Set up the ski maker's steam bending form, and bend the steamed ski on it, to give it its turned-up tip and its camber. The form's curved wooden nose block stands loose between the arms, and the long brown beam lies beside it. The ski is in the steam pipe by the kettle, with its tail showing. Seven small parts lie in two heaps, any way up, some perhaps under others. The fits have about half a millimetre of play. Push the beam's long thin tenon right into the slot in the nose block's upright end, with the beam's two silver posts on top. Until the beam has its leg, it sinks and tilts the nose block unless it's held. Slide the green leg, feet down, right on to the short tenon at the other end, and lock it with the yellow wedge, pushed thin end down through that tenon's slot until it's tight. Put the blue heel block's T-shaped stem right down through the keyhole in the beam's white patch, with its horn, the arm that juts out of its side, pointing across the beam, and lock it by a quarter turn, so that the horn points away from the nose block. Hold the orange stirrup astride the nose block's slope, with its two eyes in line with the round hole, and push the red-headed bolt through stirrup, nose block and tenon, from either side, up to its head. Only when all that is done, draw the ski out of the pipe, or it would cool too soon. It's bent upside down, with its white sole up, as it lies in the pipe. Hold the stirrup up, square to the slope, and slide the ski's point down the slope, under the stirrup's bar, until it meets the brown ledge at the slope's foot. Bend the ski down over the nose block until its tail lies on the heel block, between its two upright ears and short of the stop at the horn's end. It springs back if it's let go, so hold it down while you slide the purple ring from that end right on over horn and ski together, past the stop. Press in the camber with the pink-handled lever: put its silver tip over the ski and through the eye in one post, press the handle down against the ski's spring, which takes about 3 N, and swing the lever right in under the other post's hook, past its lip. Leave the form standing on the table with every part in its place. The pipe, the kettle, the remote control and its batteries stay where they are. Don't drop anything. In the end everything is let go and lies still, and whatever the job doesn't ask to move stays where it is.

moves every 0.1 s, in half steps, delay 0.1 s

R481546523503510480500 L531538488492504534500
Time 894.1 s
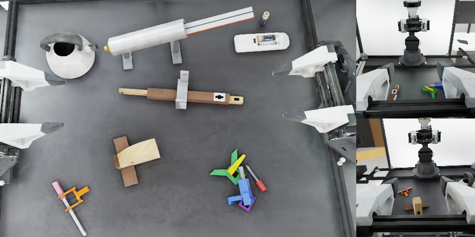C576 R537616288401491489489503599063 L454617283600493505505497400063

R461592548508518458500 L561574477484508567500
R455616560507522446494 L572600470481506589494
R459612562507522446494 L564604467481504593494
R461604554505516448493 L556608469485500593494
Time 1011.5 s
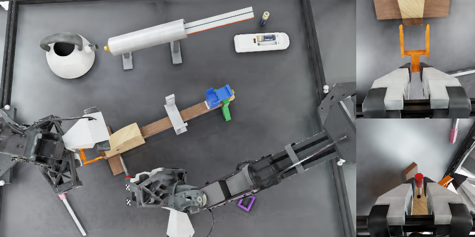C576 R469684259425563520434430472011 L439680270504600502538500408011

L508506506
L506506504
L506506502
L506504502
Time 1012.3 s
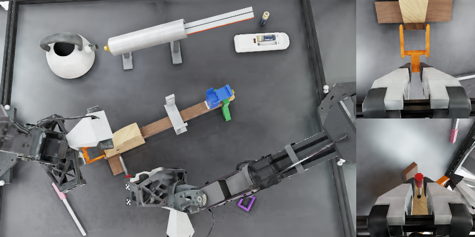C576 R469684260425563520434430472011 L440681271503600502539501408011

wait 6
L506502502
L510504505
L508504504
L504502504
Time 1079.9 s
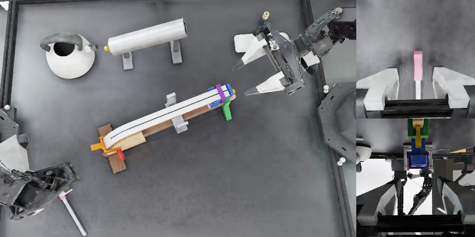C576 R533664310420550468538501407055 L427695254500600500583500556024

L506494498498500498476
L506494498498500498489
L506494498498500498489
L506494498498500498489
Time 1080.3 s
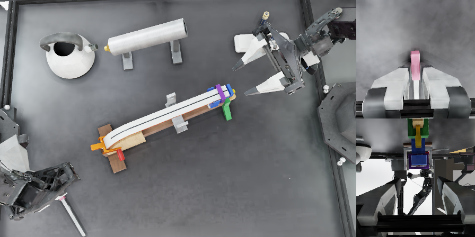C576 R533664310420550468538501407055 L427695254500600500583500556012

L514470493496500494490
L525446487495500490490
L516424493496500492490
L504414498498500498490
L496432502500500502490
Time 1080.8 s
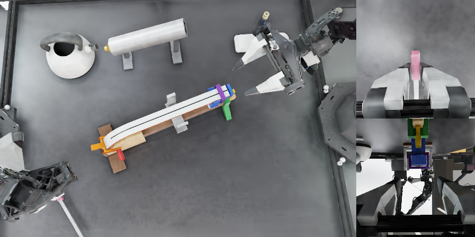C576 R533664310420550468538501407055 L428685254502600499583499556011

L494454504502500504490
L500474500
L506484498
L508490494
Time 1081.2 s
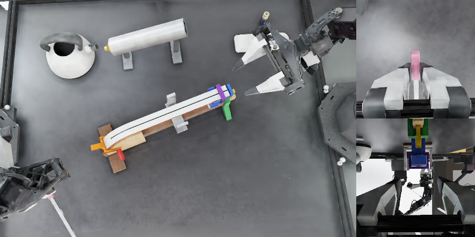C576 R533664310420550468538501407055 L426681255499600501583501556011

L510490495
L510490495
L510490495
L506492496
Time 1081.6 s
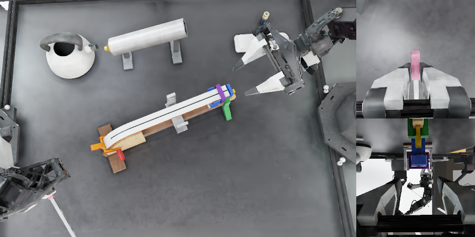C576 R533664310420550468538501407055 L427680254500600500583500556011

L504496498
hold
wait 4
R494490498472516492500 L543488510496524500490
R486480497445532487500 L585474519494550498490
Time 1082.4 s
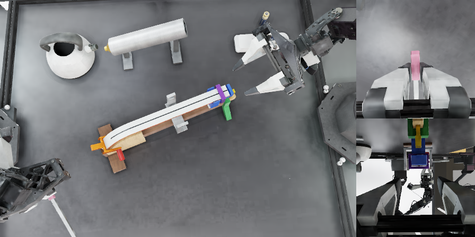C576 R533664310420550468534495406055 L429679253500600499587500550011

R480474495429538482500 L601470530494564498490
R478470497425538482500 L595470529492572498490
R476470495425534480500 L591470525492578498490
R476472497425534480500 L589470527492580496490
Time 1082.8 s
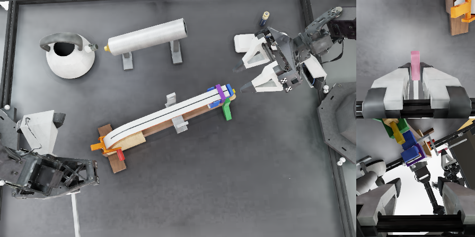C576 R531659310418546466507448415055 L446673258501600495600499505012

R478478495423532478500 L589470525492582492490
R478480495421530478500 L587470523491584489490
R478484495421530476500 L585470523491584487490
R478486495419530476505 L585470523491582485490
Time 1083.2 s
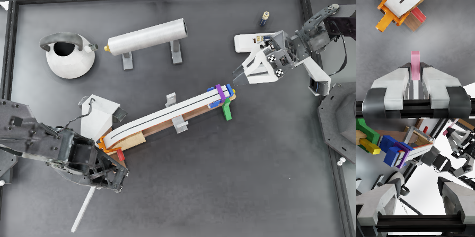C576 R528656309417541462480415452055 L460668261502599489587493451012

R478490495419530476505 L583470523493582484490
R478494497419530476500 L583470521493582482490
R476500497419528476500 L581470520493584480490
R476502499419528476500 L581470520493582478490
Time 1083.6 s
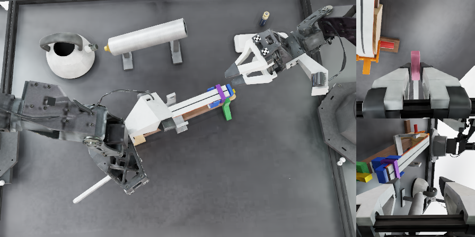C576 R525656310416535459460409505059 L473663265504599484546484413012

R476506501419528474500 L581470522495582474490
R478508501419530474500 L581468520496582472490
R478512503419528476500 L577470520496580472490
R478516501419528476500 L577468520498580472490
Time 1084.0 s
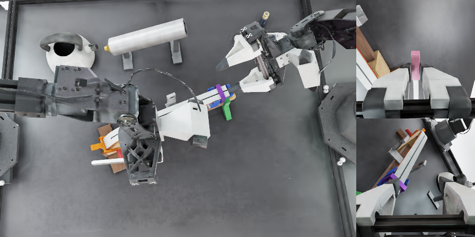C576 R521658311413529459451432555059 L486660269508597478491479403012

R480516499419526476500 L577468520498580468490
R480514499419526476500 L575466520500580466490
R484514501427522480500 L575466520500578464490
R486510499435520482500 L573464518500578464490
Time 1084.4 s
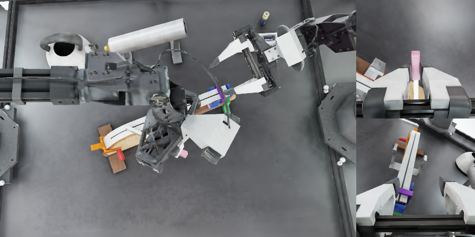C576 R518661313411523461456475587059 L498657273512595473439486422012

R490506499453514487500 L555472517502572468490
R492502496466508492500 L537480518502566472490
R494502496482504497500 L521490517501540478490
R496502494492500500500 L513496515499518484490
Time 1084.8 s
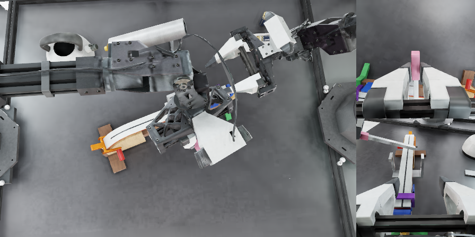C576 R517662314409520464463498593059 L505656277514594469412498453012

R498500492 L509494511499504490490
R498500492 L504492506498500494490
R498500494 L500492502
R498500494 L498490502
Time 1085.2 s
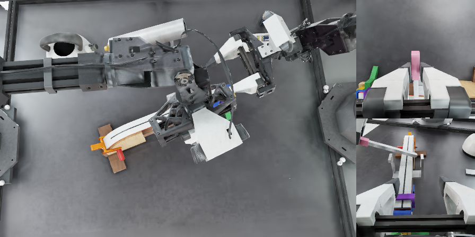C576 R517663313409519463463499593059 L507657278517594469411502455012

R498498496 L498490502
R500500496 L498488502
L500488500
L500488502
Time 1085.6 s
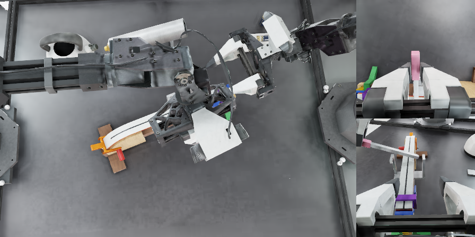C576 R517662313409519463462500592059 L506657278517593468411501455012

L500486500
L500488500
L500492500
hold
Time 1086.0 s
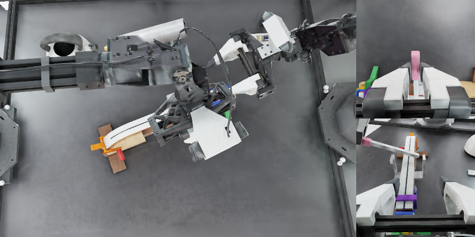C576 R517662313409519463462500592059 L506656278518593468411502455012

hold
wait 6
L498510498498500500490
L496522500496500500490
L498518504
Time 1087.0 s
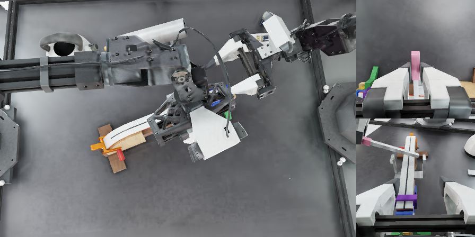C576 R517663313409519463462500592059 L506657278518593467411502455012

L497512510
L497506510
L497504510
L500500506
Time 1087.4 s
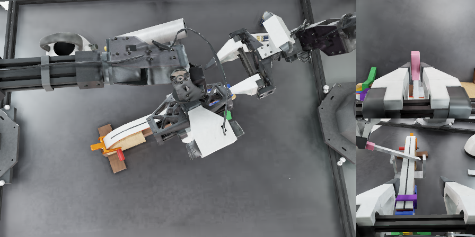C576 R517663313409519463462500592059 L506659279518592467411502455012

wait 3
L500500504
L498502508
L495504510
L495504510
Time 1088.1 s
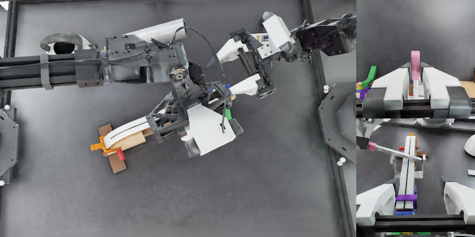C576 R517663313409519463462500592059 L505659280519592467411502455012

L496504508
L496504508
L496504508
L495504512
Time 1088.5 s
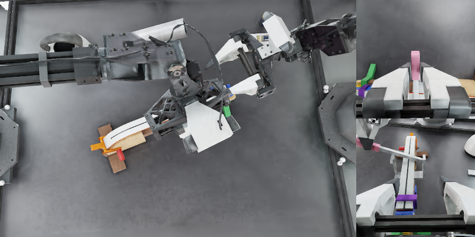C576 R517663313409519463462500592059 L504660281519592467411502455012

L497504510
L498504508
L498504506
L500502504
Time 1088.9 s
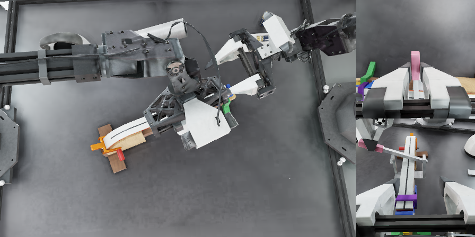C576 R517663313409519463462500592059 L504660283519592467411502455012

hold
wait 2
L498502506498498500490
L495502512
L497500512498498498490
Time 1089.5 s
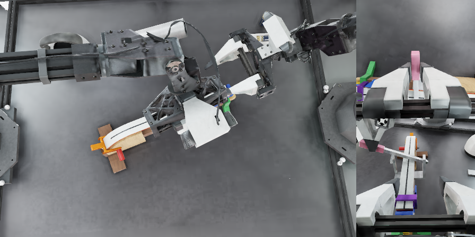C576 R517663313409519463462500592059 L504661284519592466411501455012

L500500508498498496490
L500498504
hold
L508506496504496502490
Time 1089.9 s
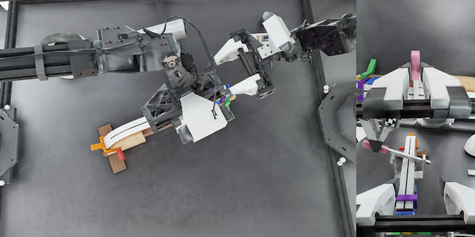C576 R517663313409519463462500592059 L503661285521592466411503454012

L518512493510490507490
L524518493514486509490
L527522489516488507490
L527526491518488509490
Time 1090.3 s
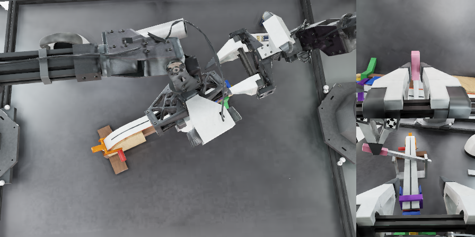C576 R517663313409519463462500592059 L506662285520594473416502446011

L524530495517488511490
L520532493519492513490
L515534491521496513490
L511538491523500515490
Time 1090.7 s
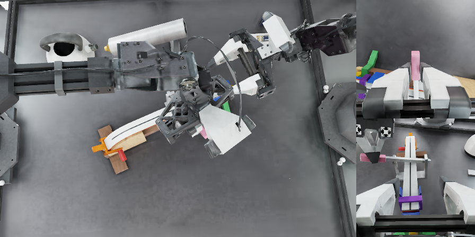C576 R517663313409519463462500592059 L508665285515598485420502440012

L509538490523502515490
L506536494523502515490
L504534496523502515490
L502532496519502515490
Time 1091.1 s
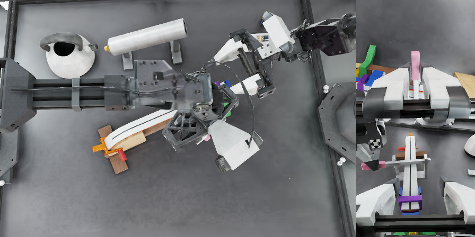C576 R517663313409519463462500592059 L509669285506600497420503440012

L502530496517502513490
L500526500517500511490
L496524506517498513490
L498518506512500509490
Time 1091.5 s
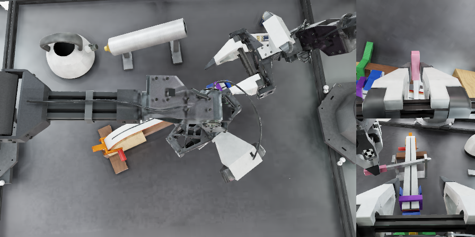C576 R517663313409519463462500592059 L509671284500600506420503440012

L498514504508500506490
L498512502
L500512502
L498512504
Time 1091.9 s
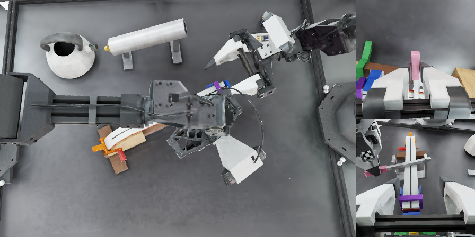C576 R517663313409519463462500592059 L509672284498600507420503440012

L498512502
L500510502
L500510502
L500506500
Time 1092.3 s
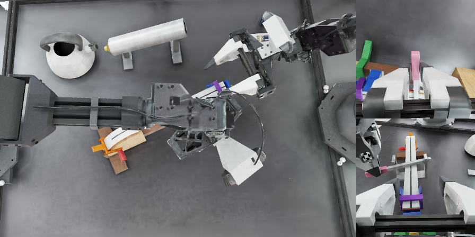C576 R517663313409519463462500592059 L508672285497600509420503440012

L500506502
L500504500
L500504502
L500504500
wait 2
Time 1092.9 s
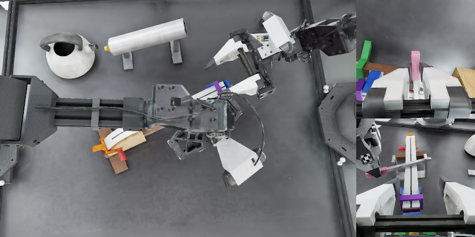C576 R517663313409519463462500592059 L508673285497600509420503440012

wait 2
L492500498500504500490
L484500493500510502490
L480498491500514502490
L479496489500516502490
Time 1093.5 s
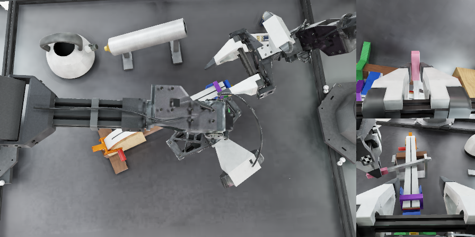C576 R517663313409519463462500592059 L507673284497599510418503443012

L478494491500516500490
L477496489500518500490
L479496489500518500490
L481494489500520500490
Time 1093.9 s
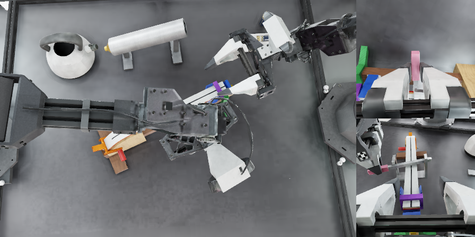C576 R517663313409519463462500592059 L505673283498599510412503452012

L481494489498518500490
L481496489500516502490
L484496491500514500490
L488496491500514500490
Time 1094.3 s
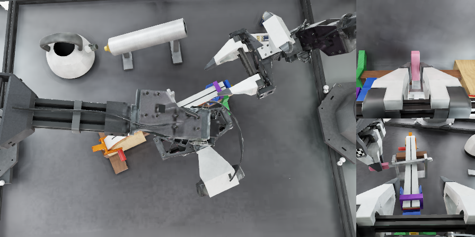C576 R517663313409519463462500592059 L503673282499599510408503461012

L490496493500510500490
L494496494500508500490
L496496496
L496496496
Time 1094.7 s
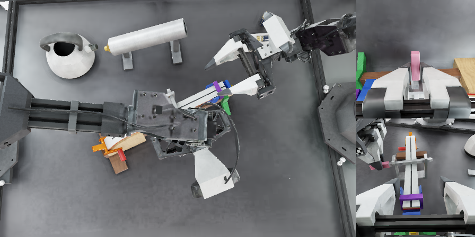C576 R517663313409519463462500592059 L502673282499599510407503463011

L496496494
L496494494
L496496496
L498496498
L498496496
L498496498
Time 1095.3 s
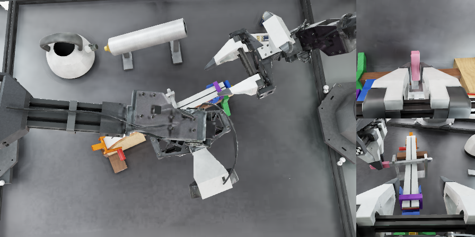C576 R517663313409519463462500592059 L502673282499599510407503465011

L500496498
L500496498
L500496498
L500496498
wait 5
L500494500496498498490
L498488504494498498490
L500488504494498496490
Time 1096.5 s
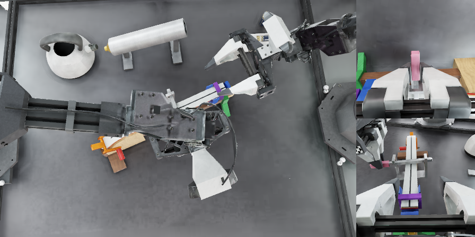C576 R517663313409519463462500592059 L501673281500600509406503465012

L502488508492498496490
L504490506492498496490
L506490504492498496490
L506492504496498496529
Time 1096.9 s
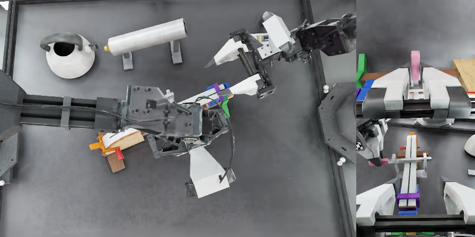C576 R517663313409519463462500592059 L501672281501600505406502466012

L506494506498498496529
L506496506498496496522
L506498506
L506496506
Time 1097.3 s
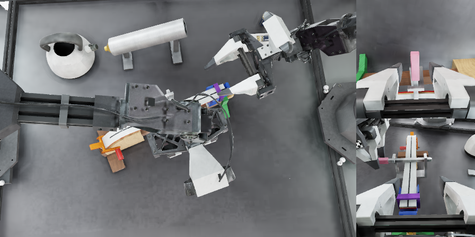C576 R517663313409519463462500592059 L501671281501600504406503466039

L506498508
L506498508
L504498506
L502498504
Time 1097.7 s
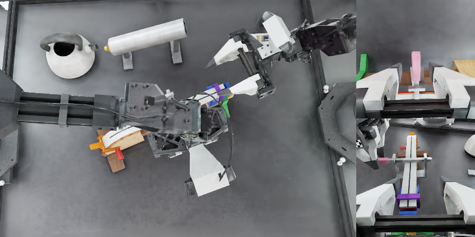C576 R517663313409519463462500592059 L501671282502600504406503466039

R511482511502502502500
R525462521504504504500
R531454526504506504500 L508466498500500496500
R531456526504506502500 L514432497500500494500
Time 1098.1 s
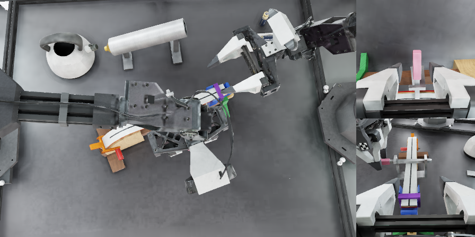C576 R520659314409518464463499593059 L502670282502600504406504465039

R531464518 L512418497500500494500
R531466518 L506422496
R529472512500498500500 L502420494
R526478503498496498500 L500414494
